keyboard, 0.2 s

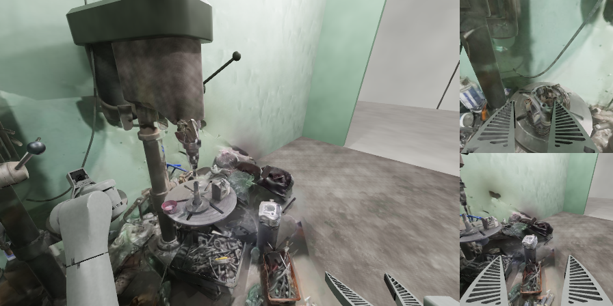R 285 415 252, 1 36 93, 100 0 -1, 119. L -530 435 524, -72 46 52, 59 1 81, 73. Base. Camera 546, 1 42 91, 100 -1 0

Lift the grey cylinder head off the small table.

L> d2 w2 x1
